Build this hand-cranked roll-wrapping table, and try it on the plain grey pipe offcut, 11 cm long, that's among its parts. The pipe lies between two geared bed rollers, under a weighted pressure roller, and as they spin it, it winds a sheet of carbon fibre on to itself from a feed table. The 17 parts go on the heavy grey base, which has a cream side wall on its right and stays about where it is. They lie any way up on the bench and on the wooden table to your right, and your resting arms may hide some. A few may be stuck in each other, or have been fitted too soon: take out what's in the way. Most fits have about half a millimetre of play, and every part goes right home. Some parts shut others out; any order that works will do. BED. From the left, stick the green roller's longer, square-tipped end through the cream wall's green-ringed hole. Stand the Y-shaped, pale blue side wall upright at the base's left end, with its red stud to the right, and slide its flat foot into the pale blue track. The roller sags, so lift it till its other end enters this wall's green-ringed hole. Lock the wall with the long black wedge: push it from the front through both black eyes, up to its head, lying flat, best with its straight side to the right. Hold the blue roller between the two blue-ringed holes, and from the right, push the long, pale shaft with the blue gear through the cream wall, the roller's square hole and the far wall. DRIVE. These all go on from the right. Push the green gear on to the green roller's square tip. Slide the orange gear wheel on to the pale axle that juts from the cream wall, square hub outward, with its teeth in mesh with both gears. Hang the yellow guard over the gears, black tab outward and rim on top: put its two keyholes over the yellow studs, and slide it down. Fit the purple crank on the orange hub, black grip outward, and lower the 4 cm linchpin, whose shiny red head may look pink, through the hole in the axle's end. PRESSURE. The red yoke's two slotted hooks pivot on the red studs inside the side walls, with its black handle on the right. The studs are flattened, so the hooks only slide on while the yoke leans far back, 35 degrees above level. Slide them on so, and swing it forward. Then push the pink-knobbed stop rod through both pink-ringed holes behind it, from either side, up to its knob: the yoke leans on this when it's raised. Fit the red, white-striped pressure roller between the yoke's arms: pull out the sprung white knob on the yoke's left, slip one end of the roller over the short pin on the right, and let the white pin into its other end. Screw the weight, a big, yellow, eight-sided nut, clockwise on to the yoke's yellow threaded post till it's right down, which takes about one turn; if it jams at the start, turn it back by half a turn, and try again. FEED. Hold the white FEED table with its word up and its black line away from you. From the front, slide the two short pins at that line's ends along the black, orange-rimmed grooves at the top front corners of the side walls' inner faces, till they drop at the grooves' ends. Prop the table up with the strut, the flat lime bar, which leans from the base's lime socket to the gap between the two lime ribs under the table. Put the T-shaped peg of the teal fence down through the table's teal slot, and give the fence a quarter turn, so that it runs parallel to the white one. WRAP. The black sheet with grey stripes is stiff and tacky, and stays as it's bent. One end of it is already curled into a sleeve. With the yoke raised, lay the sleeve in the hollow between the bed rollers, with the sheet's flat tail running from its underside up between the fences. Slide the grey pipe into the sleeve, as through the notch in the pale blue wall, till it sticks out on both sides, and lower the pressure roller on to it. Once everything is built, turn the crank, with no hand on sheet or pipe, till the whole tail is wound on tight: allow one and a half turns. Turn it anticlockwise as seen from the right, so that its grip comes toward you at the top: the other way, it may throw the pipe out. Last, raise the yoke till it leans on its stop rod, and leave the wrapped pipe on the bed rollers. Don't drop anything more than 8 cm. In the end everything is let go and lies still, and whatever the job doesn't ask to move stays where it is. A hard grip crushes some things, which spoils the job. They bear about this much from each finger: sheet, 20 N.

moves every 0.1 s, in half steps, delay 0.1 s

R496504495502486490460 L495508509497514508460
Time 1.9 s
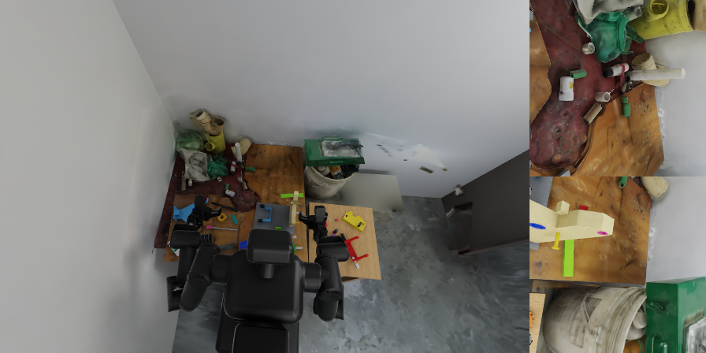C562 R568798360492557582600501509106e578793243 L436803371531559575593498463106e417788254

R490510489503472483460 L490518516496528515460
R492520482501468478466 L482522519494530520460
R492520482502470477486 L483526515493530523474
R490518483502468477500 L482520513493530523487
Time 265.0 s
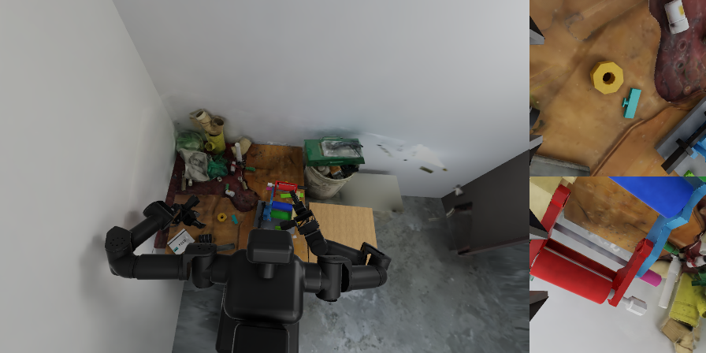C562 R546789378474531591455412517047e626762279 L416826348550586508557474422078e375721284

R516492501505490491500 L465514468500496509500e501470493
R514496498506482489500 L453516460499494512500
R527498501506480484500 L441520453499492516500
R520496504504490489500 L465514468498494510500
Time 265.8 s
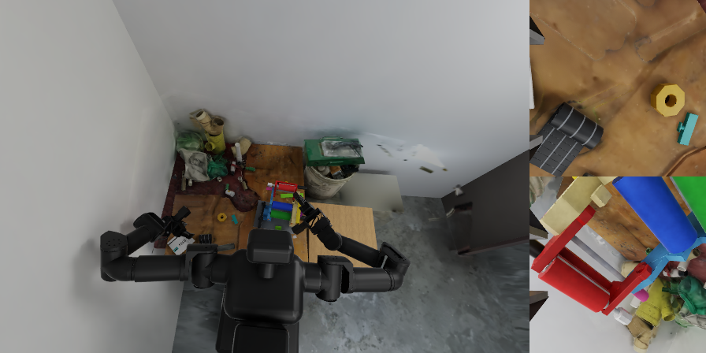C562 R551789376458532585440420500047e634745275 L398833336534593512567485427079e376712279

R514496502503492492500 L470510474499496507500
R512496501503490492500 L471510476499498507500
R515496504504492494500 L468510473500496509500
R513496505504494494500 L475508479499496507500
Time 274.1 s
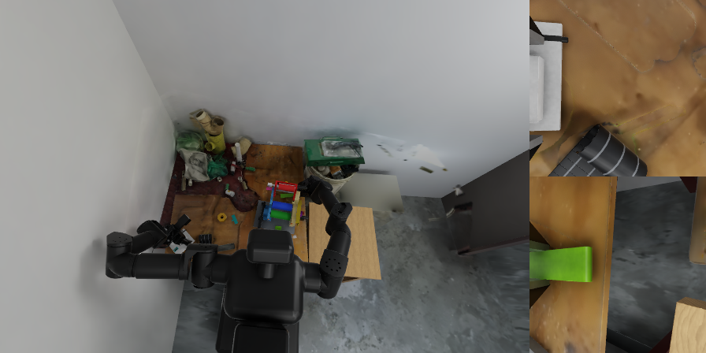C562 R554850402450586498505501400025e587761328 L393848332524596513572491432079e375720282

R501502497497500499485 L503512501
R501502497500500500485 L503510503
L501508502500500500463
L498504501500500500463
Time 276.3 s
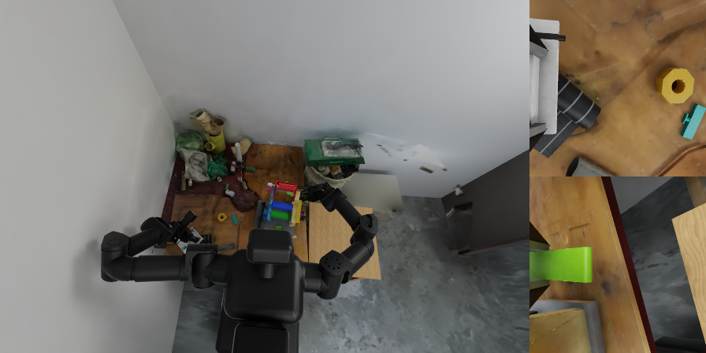C562 R562836392432572516464487408025e616756309 L413835331537592510571479432060e376714279

R518466481497532521490 L572480502499504487490
R519468478497530521490 L569480501499504489490
R519470478494530520490 L572478502499506489490
R519470480494532520490 L570480498498508490490
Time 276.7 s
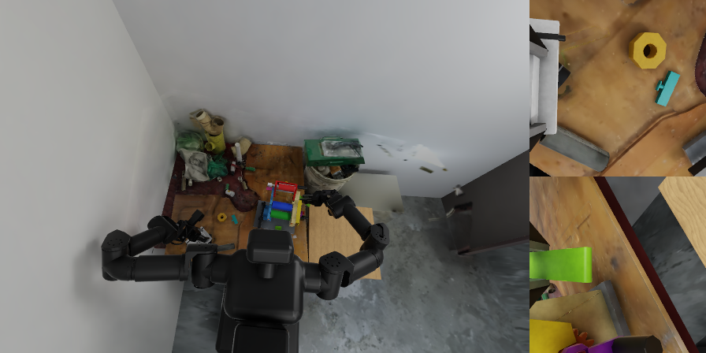C562 R566831387428562529446476419025e624754299 L426831331544589507567473431060e375715280

R519468478496532520490 L570480498498510490490
R519470478496532520490 L568478495498510490490
R519470478494530520490 L569478492498512492490
R520470477492530521490 L568478490499514494490
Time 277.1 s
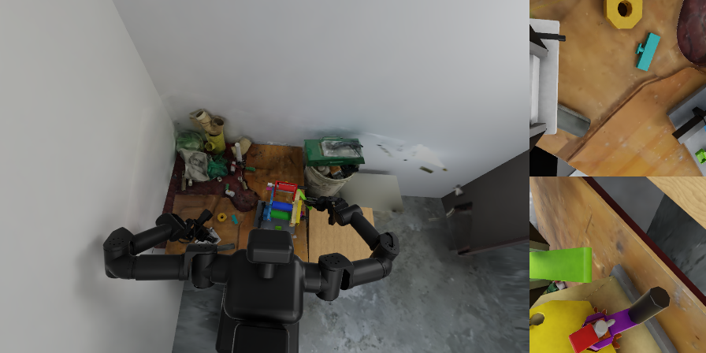C562 R570825382428554544433463435025e629751288 L440828329550587502560467427060e375719283

R522468476490530520490 L569478488501516493490
R521468475488528521490 L568478486500516496490
R519468476485526520490 L567480482500518496490
R521470475483526521490 L567476482500520496490
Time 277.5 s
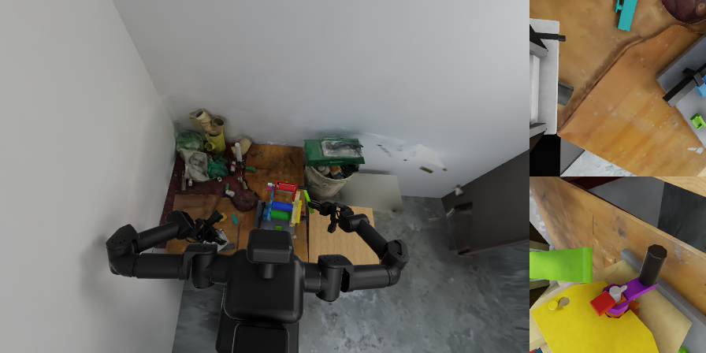C562 R575820376431548554428447455025e633745280 L453824325553585495550464421060e375724286

R522466476481524522490 L564478481501520497490
R522470476481522520490 L567476482501520497490
R520468477479520521490 L569478481501520497490
R521470475477518522490 L568478484502518499490
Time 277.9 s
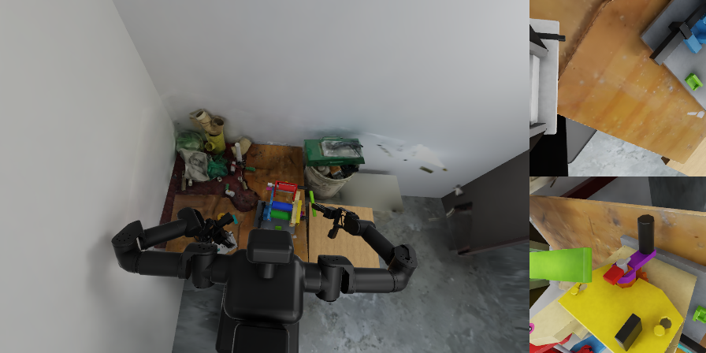C562 R579815370432546557433430477025e636738274 L466821320552585486538463415060e376731292

R515478489488510512490 L542484491502510499490
R511482490491508509490 L537486498503510497490
R509478487486510513490 L539488498502512499490
R515478489486512513490 L545486497502512499490e521554532
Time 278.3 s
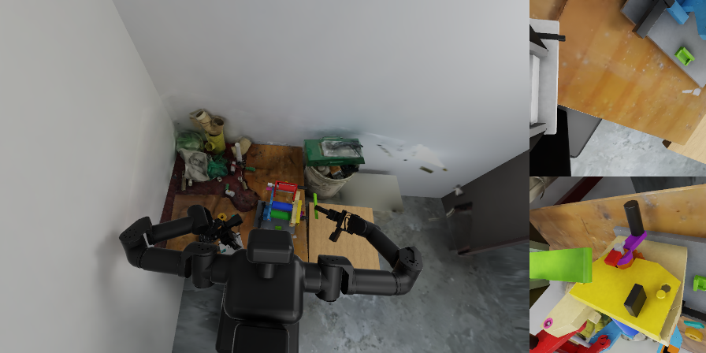C562 R582811366432547557439422491025e637733271 L474819318550585482531463412060e379739298

R508484498493506508490 L527490501502506499490e515538517
R505488497494504505490 L524492500501504497490
R506486499494508507490 L521494501500506500490
R509484500496506506490 L523492502
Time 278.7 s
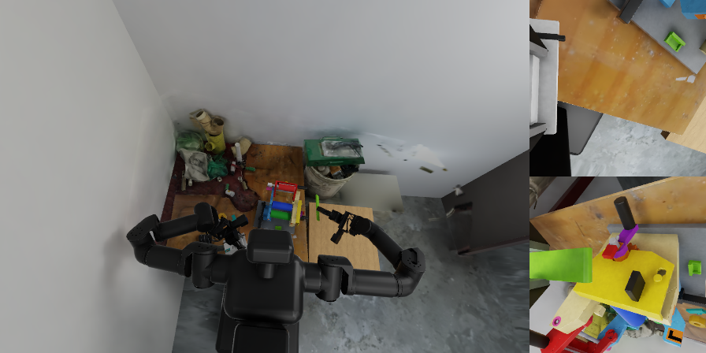C562 R583809364433547557443418500025e637731270 L479818317549585480527463411060e382746302

R505488497496504506490 L519492507502504499490
R504490500496504506490 L513494505
R504490500497504503490 L513494505
R505490502497504503490 L512496503503502501490
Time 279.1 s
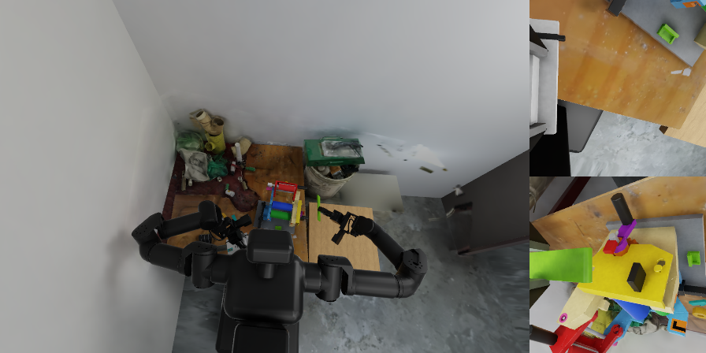C562 R584808363432546557446416504025e637729269 L482817318549585479525463410060e385750306

R504490500497504503490 L511496504
R504492500497504503490 L512494503500504500490
R503494503 L508496503
R500494504 L503498503
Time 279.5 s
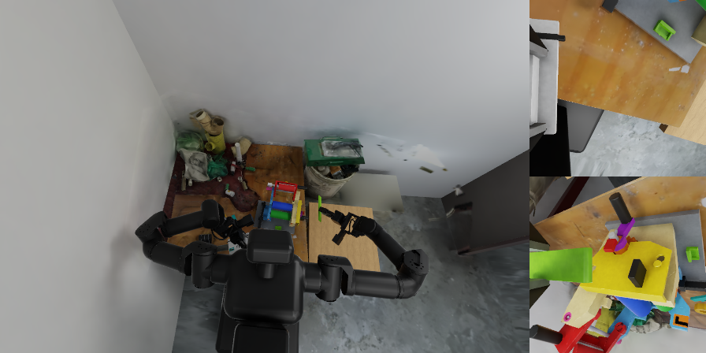C562 R585808362432546557448415507025e637728268 L484817318548585478523464410060e386752308

R501494506
R501494506
R501494506
R501494506
R500496504
hold
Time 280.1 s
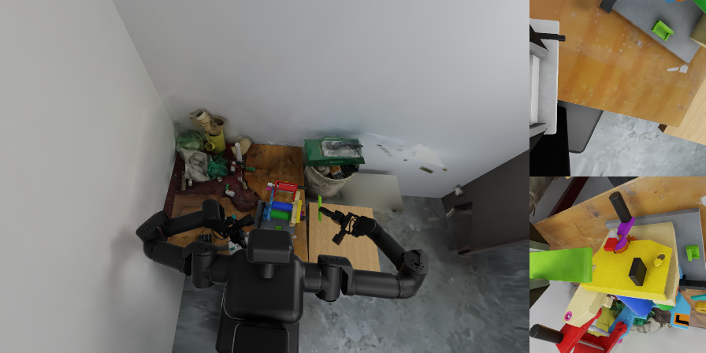C562 R585807362432546557448415507025e637727268 L484817318548585479523464410060e388754309

hold
R508488490489508510490 L529494504501506502490
R518478476478516519490 L554490508501512502490
R524478467474518521490 L570486514504516500490
R522480466474516521490 L568488514503514503490
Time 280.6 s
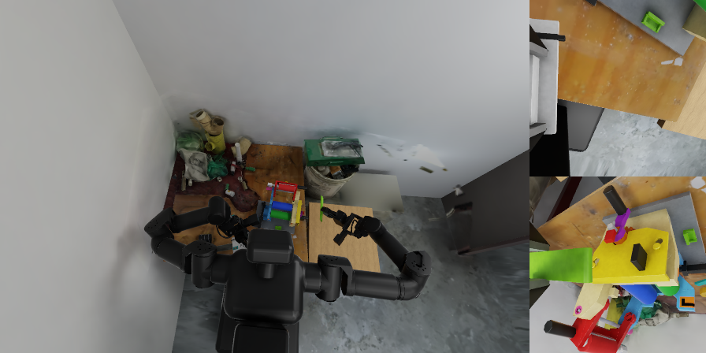C562 R588803359433545558460411522025e637724266 L492815319545586476517465408060e396758318

R521482464474516521490 L570488514503516503490e577506581
R524482467474516519490 L568488514504518505490e577486581
R522486466472516520490 L562490515507518506490
R520486467474518521490 L563490513507518506490
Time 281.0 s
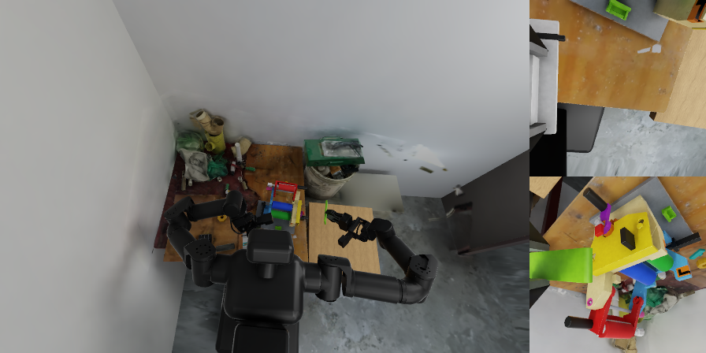C562 R591798353432545558478412543025e637718263 L506813321540588473507468405060e413759333

R513494465475518523490 L565488512506518508490e588466567
R506498464475516523490 L567488511506518508490e592452565
R495506465476516524490 L565490516510518508490
R491510467477516526490 L565490512508520507490
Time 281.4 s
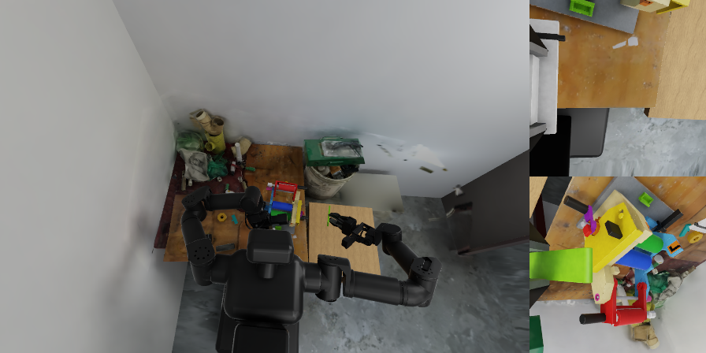C562 R593796347432543560500419558025e637715261 L520811323532591473496472404060e431754344

R478520466478516528490 L565488512506520508490
R472526469478516528490 L565488512508518507490e591440530
R457536469479516530490 L555508519511504504490e561446522
R450542468481516531490 L538532533515492504490
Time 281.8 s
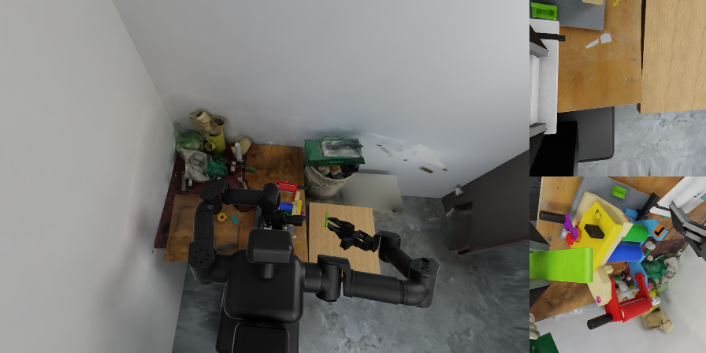C562 R588800342431538562524431568025e637717261 L533809325526593475487477403060e447748349

R444544469481514531490 L516528519506494504490
R444546471481516531490 L505508502
R444546471482516533490 Le500462509
R444546469482516533490 Le501454511
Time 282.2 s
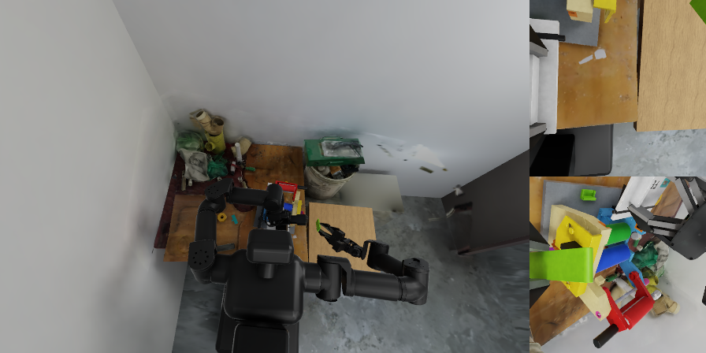C562 R577808337431530566546447571025e637726263 L536813327526594477490479403060e451745350

R444546471483516530490 L494502507
R444546471481516531490 L496502502
R446544470482516533490
R446544470482516533490 Le501470506
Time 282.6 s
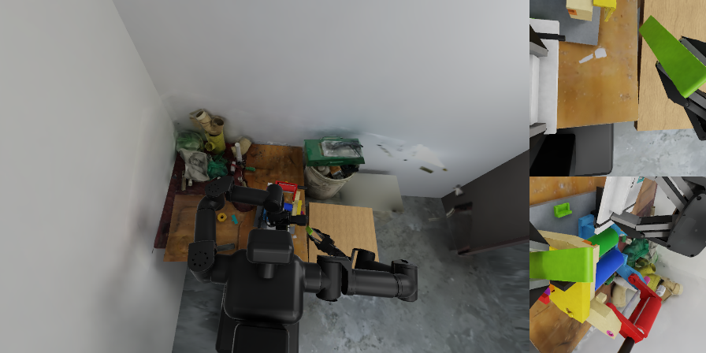C562 R566817333434523572565468569025e636738265 L535813328525594478490480403060e451740351

R467530480489508518490 Le501468506
R471526480492508515490
R470526483491512518490
R461528478487508519490
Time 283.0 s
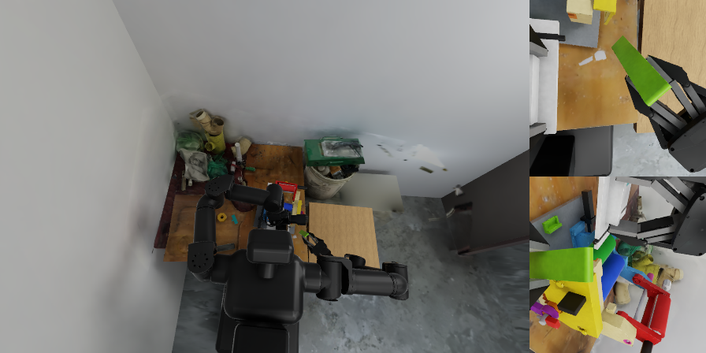C562 R559822329437519576574483565025e634747265 L535813328525594478490480402060e451738352

R481516487492504510490e490528487
R484514490495504509490e491524485
R484516490494508511490
R482514489494506511490 Le501486502
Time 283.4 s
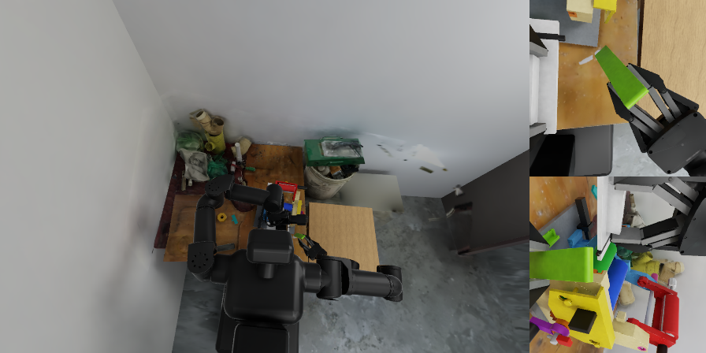C562 R555826328439517577577492563025e631754264 L535813328525594478490480403060e451737352

R487512491494504507490 Le501486502
R490510492496504506490
R490508492496502506490
R490508492496502506490
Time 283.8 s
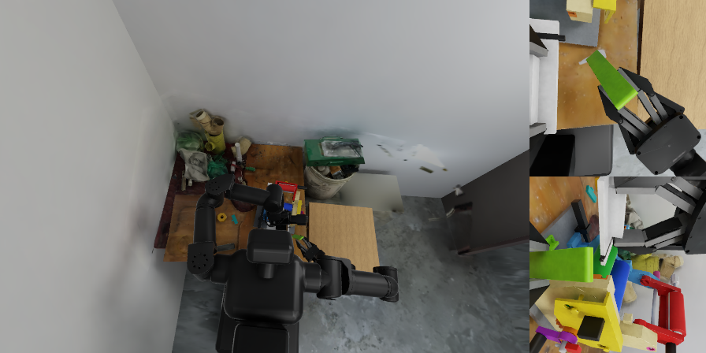C562 R553827327440517578579497561025e630757263 L535813328525594478490480403060e451736352

R490508493498502505490
R490508492496502506490
R493506494
R496504495
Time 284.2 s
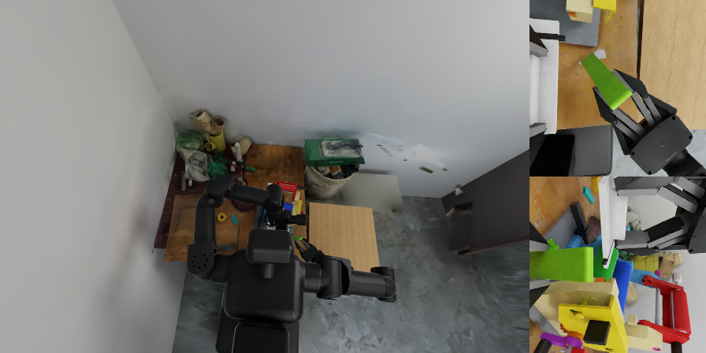C562 R552828326441516579580501560025e629759263 L535813328525594478490480403060e451736352

R498502496
R498500496
R498500496
R498502496
R498502496
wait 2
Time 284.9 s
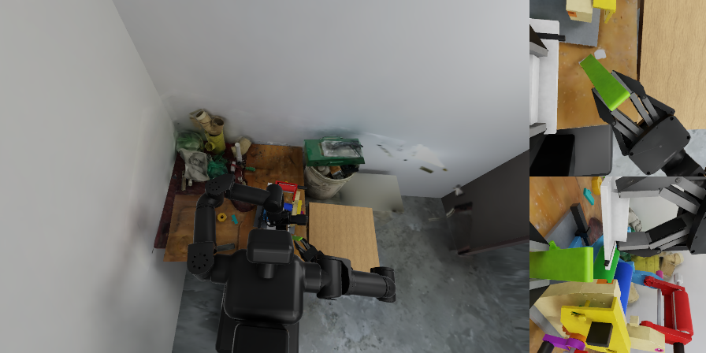C562 R552829326441516579580502560025e628760263 L535813328525594478490480403060e451735352

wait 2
L503502505
L505504511501498502490
L504502518
L501502517
L501502517
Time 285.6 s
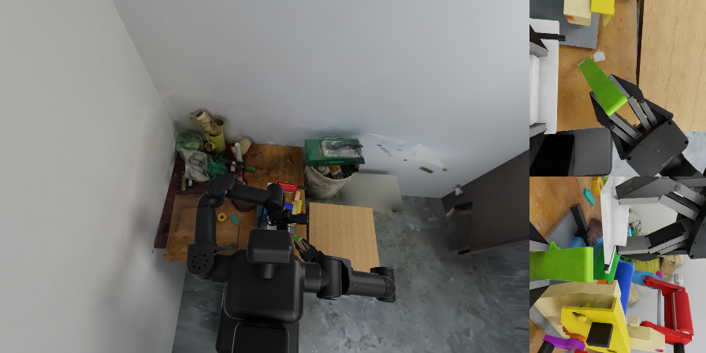C562 R552829326440516579580502560025e628760263 L536813330524594478491480403060e452735352

L502500514
L505500511
L507500506
L508500503
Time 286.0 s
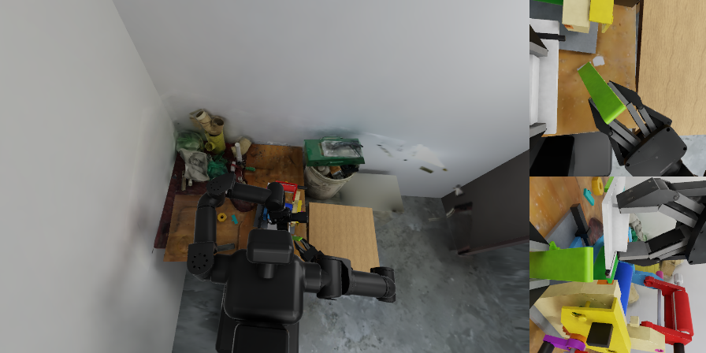C562 R552829326440516579580501560025e628760263 L537813331524594478491480402060e453735352

L506500504
L503500505502502499490
L501500506
L499500507500506500490
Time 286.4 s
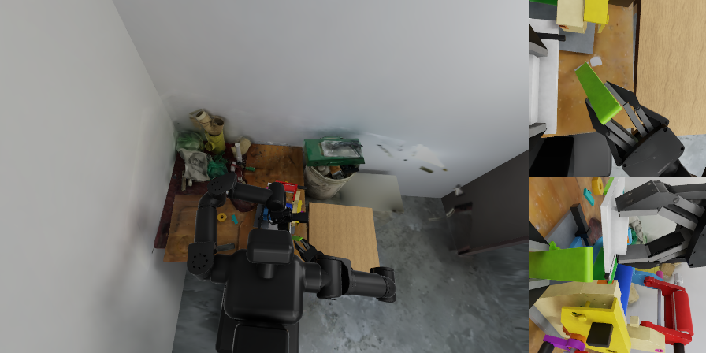C562 R552829326440516579580501560025e628760263 L537813331524595478490480403060e453735352

L498500510500508500490
L498500510502506499490
L496500511502506499490
L499500512
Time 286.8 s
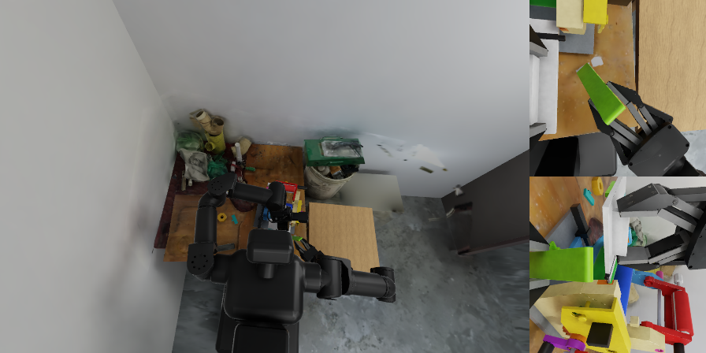C562 R552829326440516579580501560025e628760263 L537813332523594476484480403060e453734352

L500500513
L501500511
L501498511
L501500511
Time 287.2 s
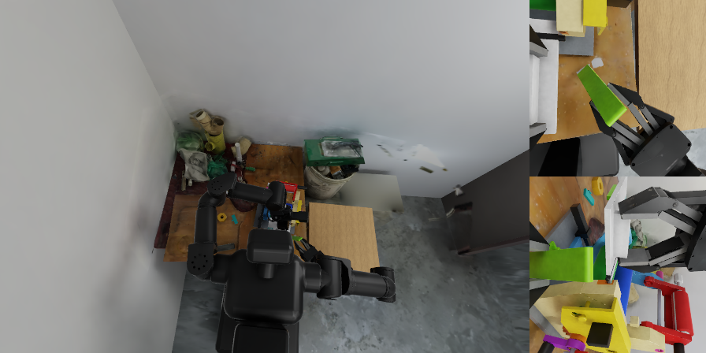C562 R552829326440516579580501560025e628760263 L537813333523594476483480403060e453733352

L501500511
L500502509
L500502509
L500502509
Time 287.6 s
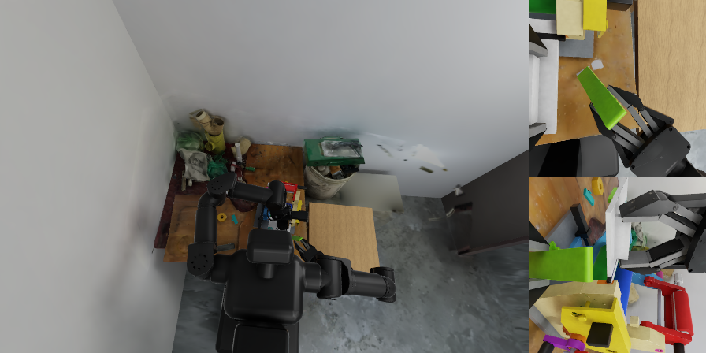C562 R552829326440516579580501560025e628760263 L537813334523594476483480403060e453733352

L501500511
L501500511
L501500511
L502502508
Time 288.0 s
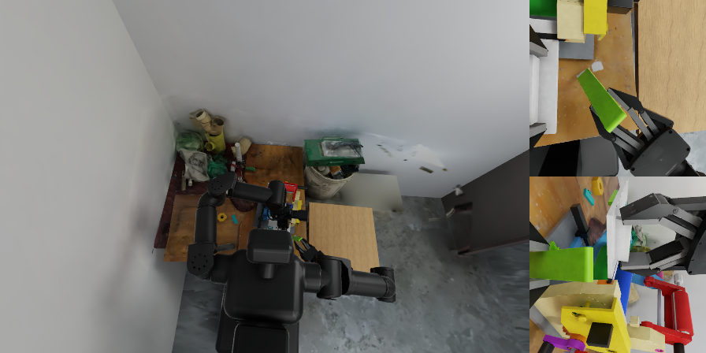C562 R552829326440516579580501560025e628760263 L537813335523594476484480403060e453733352

L502502508
L500502504
L500500504
L500500504
L500500504
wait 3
L500500509
L502500514
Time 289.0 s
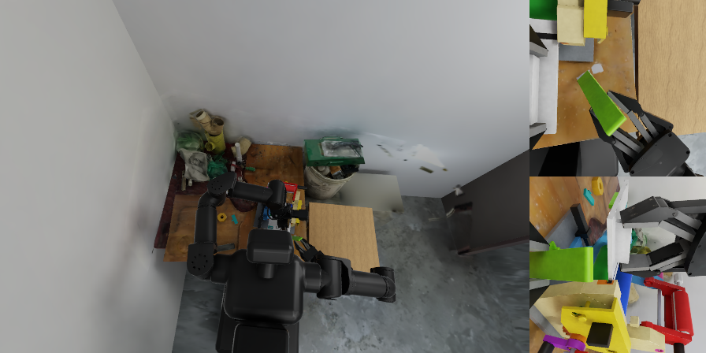C562 R552829326440516579580501560025e628760263 L537813336523595477484480403060e453733352

L502500508
L501500506
L501500506
L502500508
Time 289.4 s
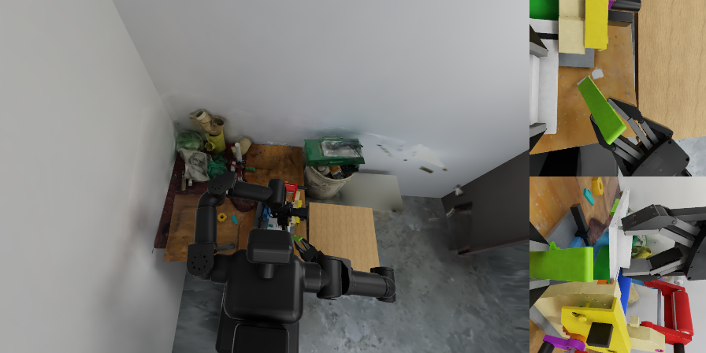C562 R552829326440516579580501560025e628760263 L537813338523595477484480403060e453732353

L502500508
L502500508
L502500508
L501500506
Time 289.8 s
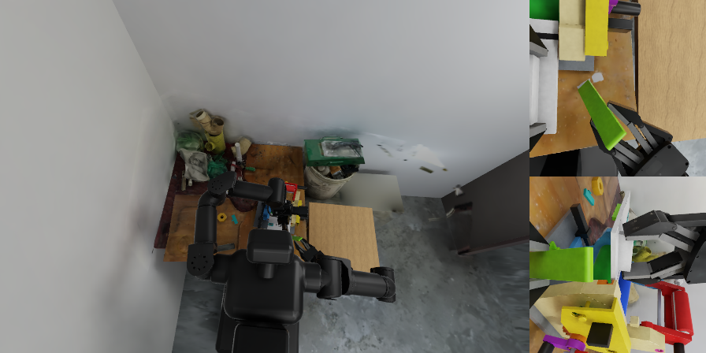C562 R552829326440516579580501560025e628760263 L537813340523594476484480403060e454732353

L501500506
L501500506
L501500506
L501500506
L501500506
L501500506
L503500505
L503500505
L500500504
L500500504
L500500504
L500500504
L501504506494498501490
L501508506484498503490
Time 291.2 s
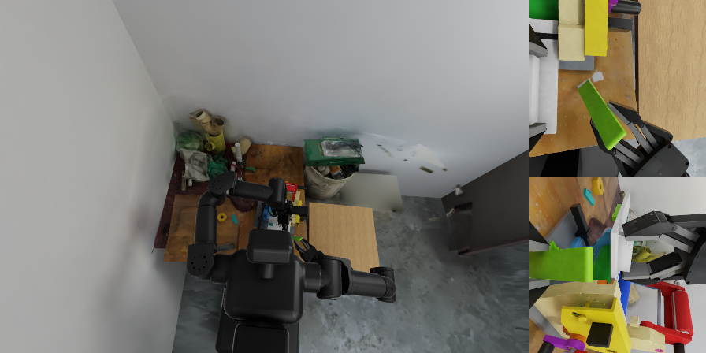C562 R552829326440516579580501560025e628760263 L538813340523594474484477404060e455731353

L499506507480498505490
L499502507480498505490
L499496507480498505490
L499494507478500506490
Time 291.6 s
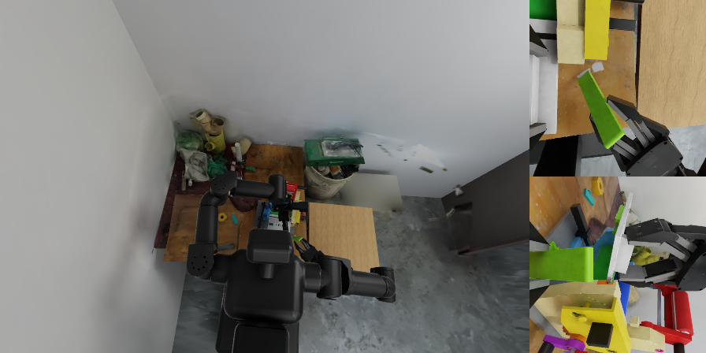C562 R552829326440516579580501560025e628760263 L538813340520589460486462409060e457732352

L502494508478500506490e518512496
L502496508478500506490e518516496
L501496506478498504490
L501496506478498504490
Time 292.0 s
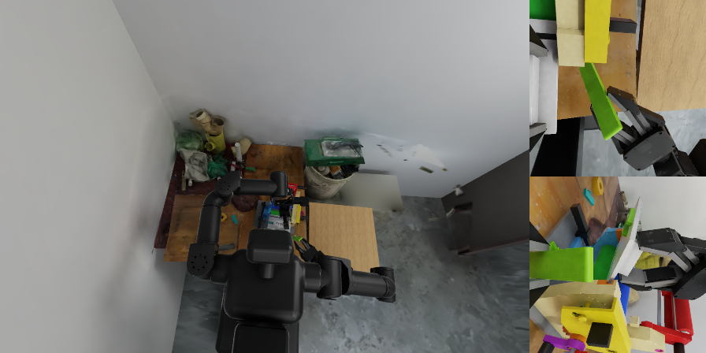C562 R552829326440516579580501560025e628760263 L538811342517582445487447416060e461732352

L500498504488498503490
hold
hold
hold
